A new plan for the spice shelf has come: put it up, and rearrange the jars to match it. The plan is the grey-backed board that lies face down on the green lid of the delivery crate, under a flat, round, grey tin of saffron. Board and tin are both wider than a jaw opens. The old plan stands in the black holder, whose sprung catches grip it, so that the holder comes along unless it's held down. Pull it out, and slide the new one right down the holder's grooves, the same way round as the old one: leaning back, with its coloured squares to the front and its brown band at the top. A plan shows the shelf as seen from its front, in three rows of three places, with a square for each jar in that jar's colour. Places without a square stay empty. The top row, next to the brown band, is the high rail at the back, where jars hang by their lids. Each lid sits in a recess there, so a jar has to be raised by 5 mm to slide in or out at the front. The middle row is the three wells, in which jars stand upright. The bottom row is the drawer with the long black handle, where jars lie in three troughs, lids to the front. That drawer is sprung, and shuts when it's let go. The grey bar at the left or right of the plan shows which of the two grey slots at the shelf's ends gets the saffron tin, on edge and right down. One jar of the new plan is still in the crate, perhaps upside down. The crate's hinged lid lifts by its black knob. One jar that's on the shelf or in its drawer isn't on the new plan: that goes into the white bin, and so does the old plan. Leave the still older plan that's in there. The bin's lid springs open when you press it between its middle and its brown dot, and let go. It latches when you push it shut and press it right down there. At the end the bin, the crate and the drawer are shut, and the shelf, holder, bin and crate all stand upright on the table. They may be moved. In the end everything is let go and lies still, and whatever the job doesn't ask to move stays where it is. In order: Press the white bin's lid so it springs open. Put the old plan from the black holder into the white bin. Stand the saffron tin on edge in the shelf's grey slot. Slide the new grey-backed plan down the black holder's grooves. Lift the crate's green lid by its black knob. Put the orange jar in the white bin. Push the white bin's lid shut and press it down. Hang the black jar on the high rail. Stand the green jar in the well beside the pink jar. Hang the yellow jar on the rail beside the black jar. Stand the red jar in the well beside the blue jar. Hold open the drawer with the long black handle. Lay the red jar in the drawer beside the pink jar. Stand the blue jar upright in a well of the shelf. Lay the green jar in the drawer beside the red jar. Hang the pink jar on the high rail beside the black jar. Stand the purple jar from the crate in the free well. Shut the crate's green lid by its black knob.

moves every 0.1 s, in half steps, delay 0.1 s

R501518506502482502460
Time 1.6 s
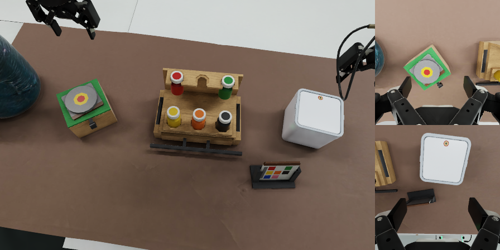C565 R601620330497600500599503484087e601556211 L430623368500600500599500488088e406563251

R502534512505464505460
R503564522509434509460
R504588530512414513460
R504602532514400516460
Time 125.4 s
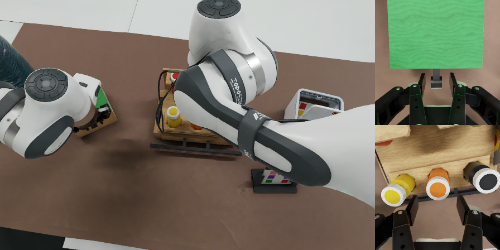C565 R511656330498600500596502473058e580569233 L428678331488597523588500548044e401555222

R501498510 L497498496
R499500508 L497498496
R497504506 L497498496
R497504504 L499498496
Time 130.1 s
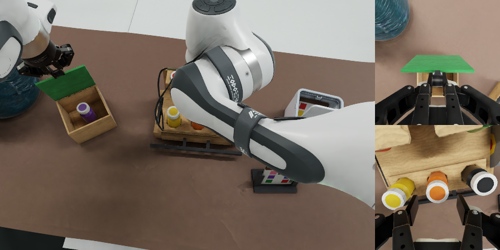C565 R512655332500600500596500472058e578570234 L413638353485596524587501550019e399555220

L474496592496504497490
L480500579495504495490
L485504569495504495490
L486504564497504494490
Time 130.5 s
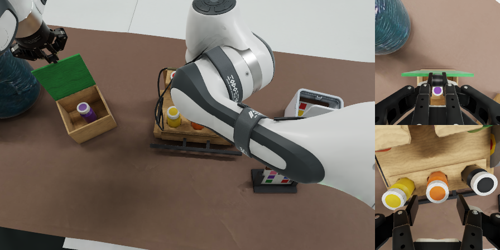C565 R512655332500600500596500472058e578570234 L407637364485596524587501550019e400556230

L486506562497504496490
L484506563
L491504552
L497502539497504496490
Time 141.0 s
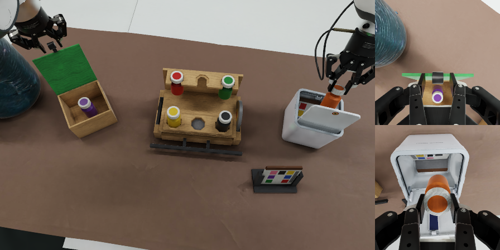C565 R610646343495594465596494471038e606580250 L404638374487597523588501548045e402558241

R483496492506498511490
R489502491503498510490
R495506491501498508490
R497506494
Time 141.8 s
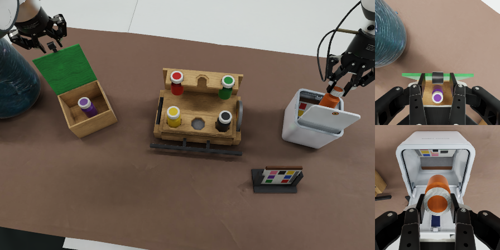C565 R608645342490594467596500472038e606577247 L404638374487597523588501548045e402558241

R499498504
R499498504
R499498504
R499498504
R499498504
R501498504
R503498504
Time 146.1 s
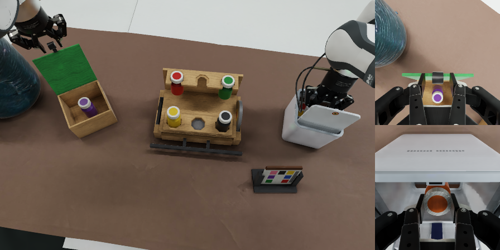C565 R606674337491594468596500472038e606575245 L404638374487597523588501548045e402558240

R500500502498500500511
R500500502498500500508
hold
hold
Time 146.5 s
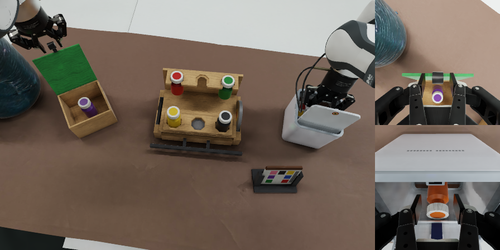C565 R606674337491594467596500472049e606575245 L404638374487597523588501548045e402558240

hold
R501502504
R501502504
R501502504
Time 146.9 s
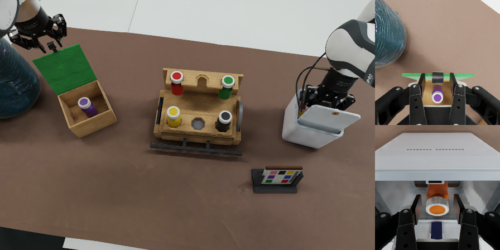C565 R606674337491594467596500472049e606575245 L404638374487597523588501548045e402558240

hold
R501470508
R502440512
R504396514506500499500
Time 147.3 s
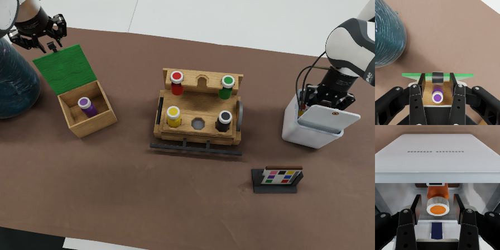C565 R606673337490594466596500472049e606576246 L404638374487597523588501548045e402558240

R504366514510502497500
R499354492525502493500
R494350469539502489500
R488354437547502486500
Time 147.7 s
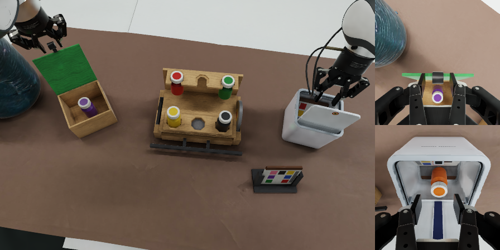C565 R606655341491596473596501473049e605573241 L404638374487597523588501548045e402558240

R484362411550504481500
R479404368540504483500
R476446336530504484500
R484520347518504486500
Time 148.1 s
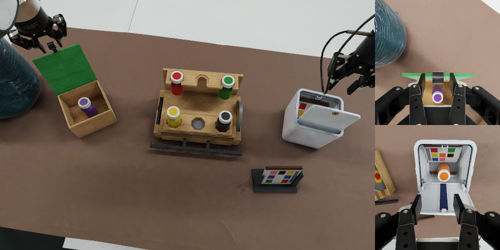C565 R602634334494600494596504474049e602560220 L404638374487597523588501548045e402558240

R494576374511504489500
R503610417507504489500
R510622452505504489500
R511590472505504489500
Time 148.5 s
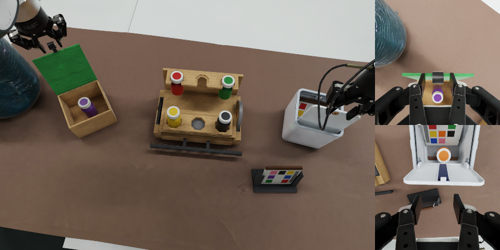C565 R599640319495600499596504473049e601555202 L404638374487597523588501548045e402558240

R510552481505504489500
R515520508505502489500
R523504535505502489500
R530504563505502489500
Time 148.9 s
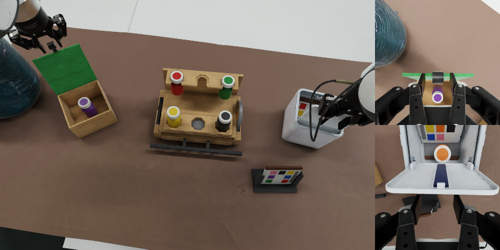C565 R599648318496600499596504473049e601555203 L404638374487597523588501548045e402558240

R535510586503502492500
R539526598501502492500
R541538599501502492500
R538550592499500490500
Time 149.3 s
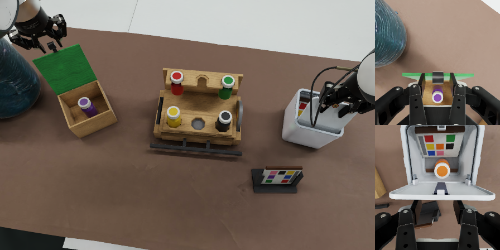C565 R602649329496600500596504471049e602557211 L404638374487597523588501548045e402558240

R537556586501498490500
R531554569501498492500
R529550555503498492500
R525544539503498492500
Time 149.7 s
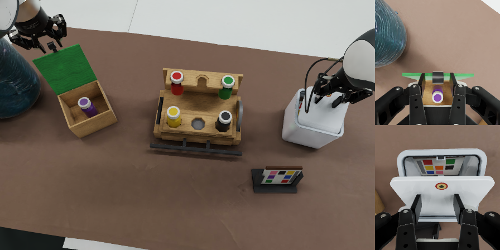C565 R605657340497600499596503471049e602561224 L404638374487597523588501548045e402558240

R522542531505496491500
R521538521505496493500
R520536516505496493500
R517536510503498494500
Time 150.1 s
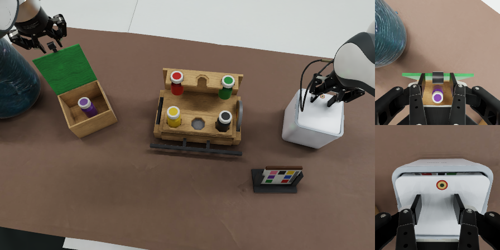C565 R606663344497600499596503471049e603564230 L404638374487597523588501548045e402558240

R517536508503498494500
R515528504503498494500
R514522502503498494500
R514522502503498494500
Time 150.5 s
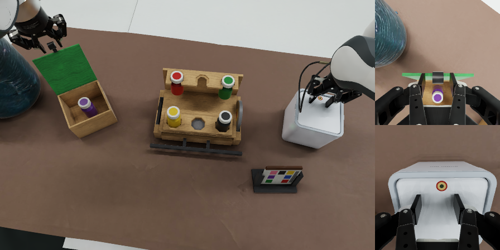C565 R606665345497600499596503471049e603565231 L404638374487597523588501548045e402558240

R514522502503498494500
R514522502503498494500
R514522502503498494500
R514522502503498494500
R514522502503498494500
R514522502503498494500
R514522502503498494500
R514528502503498494500
R514532502503498494500
R514538502503498494500
R514544502503498494500
R514544500503498494500
R514544500503498494500
R500500500500500500500
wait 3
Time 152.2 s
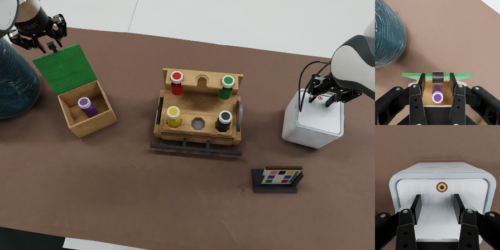C565 R606665345497600499596503471049e603565231 L404638374487597523588501548045e402558240

R500504498
hold
R504478497500500500509
R510452497500500500509
R478440489510498497509
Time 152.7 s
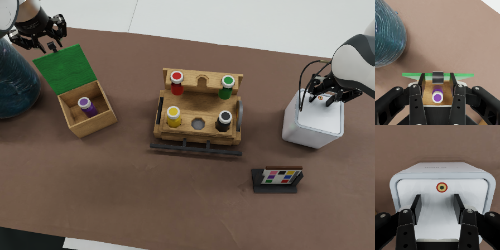C565 R606664345497600499596503471053e603565231 L404638374487597523588501548045e402558240

R445432477522496495500
R402446460531494492500
R378462443539494489500
R369476426540494485500
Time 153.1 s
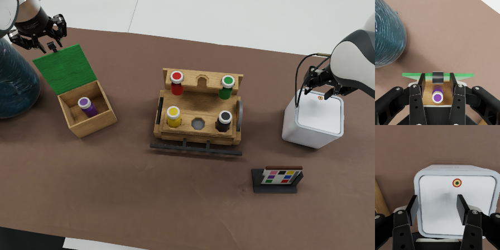C565 R598657347496600508596506473058e601562226 L404638374487597523588501548045e402558240

R370486418542494484500
R374488418542494484500
R379488421545494486500
R381486425545494488500
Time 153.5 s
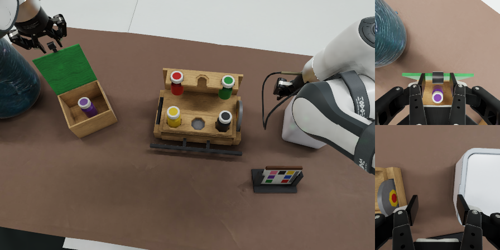C565 R575656341502596528598504478058e597557213 L404638374487597523588501548045e402558240

R380486427545494490500
R380484429545494490500
R378484431543492490500
R378484433543492492500
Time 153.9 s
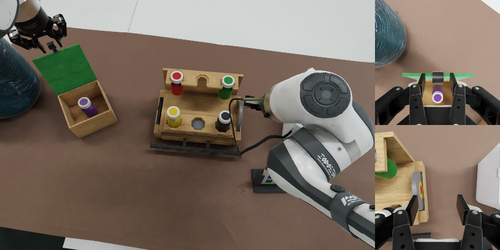C565 R555655334507588548598502482058e595555205 L404638374487597523588501548045e402558240

R379484435543492492500
R396484443538492495500
R413484451534492496500
R455486466522496497500
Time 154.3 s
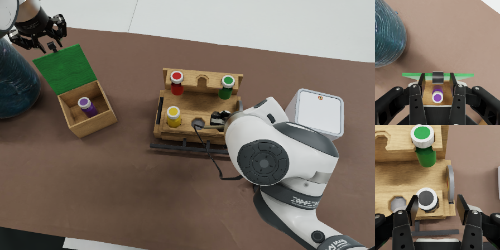C565 R534654327508576564599501487058e592555202 L404638374487597523588501548045e402558240

R487490478514498498500
R506490487508500499500
R513490490508500499500
R511490489508500499500
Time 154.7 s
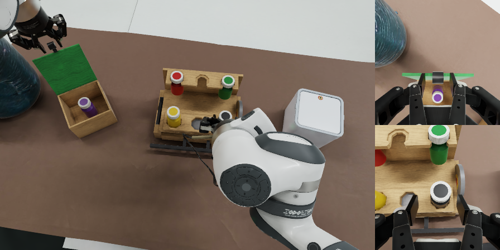C565 R529654325508573568599501488058e591555202 L404638374487597523588501548045e402558240

R506490487508500499500
R506492487
R506492485
R508494487
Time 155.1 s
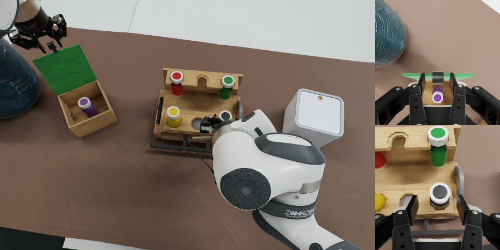C565 R530653325508571570599501488058e591555201 L404638374487597523588501548045e402558240

R505494491
R503498496
hold
R496502503
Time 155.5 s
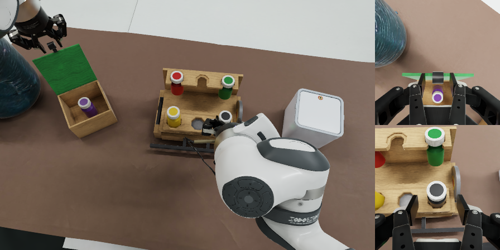C565 R531652323509570571599500488058e591555198 L404638374487597523588501548045e402558240

R496504503
R497504504
R497504504
R497504504
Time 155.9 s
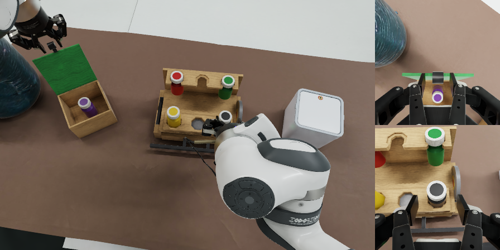C565 R531652323508570571599500488058e591555198 L404638374487597523588501548045e402558240

R496504503
R496504503
R496504503
R496504503
R496504503
R496504503
R496504503
R496502503
R496500503
R497498504
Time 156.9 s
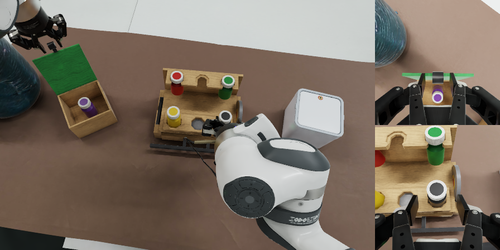C565 R531653323508570571599501488058e591555199 L404638374487597523588501548045e402558240

R499498504
R499498504
R498506514
R497514527498500500500
R500526534
R503534542
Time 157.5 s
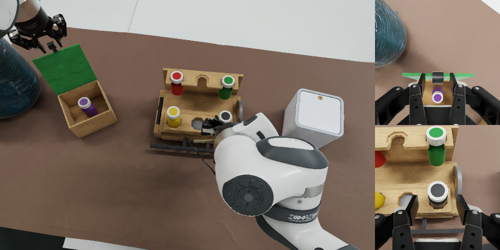C565 R530654325508570571599501488058e591555201 L404638374487597523588501548045e402558240

R504540544
R504540544
R502528532
R503516522
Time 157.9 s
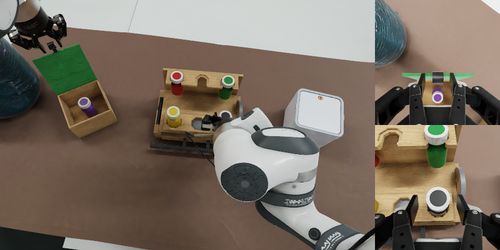C565 R531659330508571570599501488058e591556208 L404638374487597523588501548045e402558240

R502504512
R503496506
R504494503
R504494501
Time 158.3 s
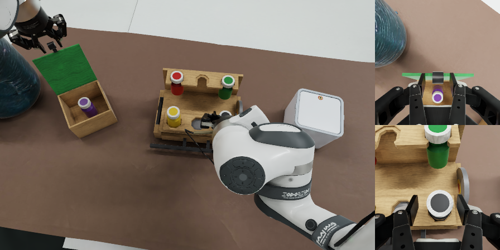C565 R531661332508571570599501488058e591557211 L404638374487597523588501548045e402558240

R504496501
R504496499
R504496499
R502496498
R500496498
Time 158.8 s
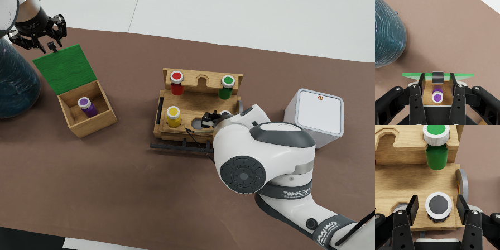C565 R531661332508571570599501488058e591557211 L404638374487597523588501548045e402558240

R499496496
R499496496
R500496498
R502496498
R502496498
